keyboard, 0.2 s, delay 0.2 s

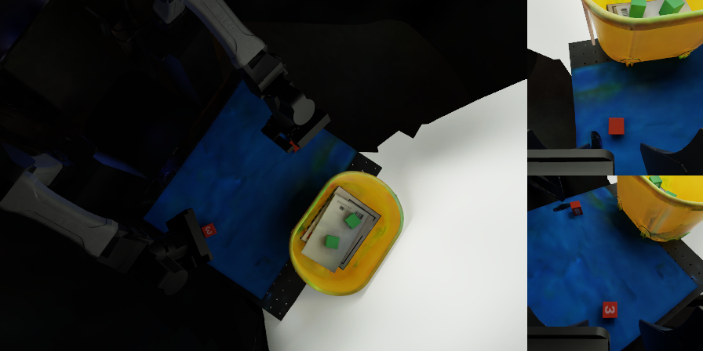R -157 970 -47, 62 74 26, 41 -2 -91, 73. L 72 983 222, 39 82 -41, -71 -1 -70, 72. Camera 1066, 0 99 11, 100 0 0

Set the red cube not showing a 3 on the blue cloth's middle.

R> a1 f1
